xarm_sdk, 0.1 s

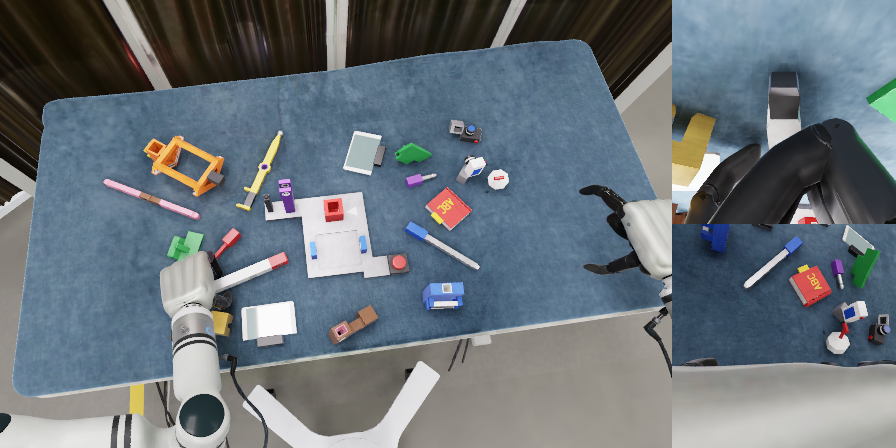R 318 -409 135, 35 56 -75, 91 -2 41, 105, tips -25 69 133, -32 161 134, -30 86 77, -42 86 60, -61 81 54. L 347 184 8, 14 -47 -87, 96 28 1, 34, tips 11 92 115, 33 120 142, 31 83 84, 45 84 67, 61 81 58. Camera 147 10 760, 35 -5 -93, -14 -99 0
right.set_servo_cartesian([317.9, -409.4, 134.7, 151.7, -31.4, 104.3])
right.set_gripper_position(850)
right.move_thumb(-25.2, 68.8, 132.6)
right.move_index(-32.3, 160.9, 133.5)
right.move_middle(-30.1, 86.3, 77.4)
right.move_ring(-42.1, 85.6, 59.9)
right.move_little(-61.0, 80.6, 53.9)
left.set_servo_cartesian([346.8, 183.6, 8.5, 179.3, 29.6, 105.6])
left.set_gripper_position(280)
left.move_thumb(10.6, 91.6, 115.0)
left.move_index(33.3, 120.2, 141.6)
left.move_middle(30.8, 83.2, 83.7)
left.move_ring(44.5, 83.9, 67.5)
left.move_little(60.9, 80.8, 57.7)

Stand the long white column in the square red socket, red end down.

left.set_servo_cartesian([346.8, 183.7, 8.4, 179.3, 29.6, 105.6])
left.set_gripper_position(0)
left.move_thumb(8.6, 94.5, 108.4)
left.move_index(32.4, 111.3, 138.5)
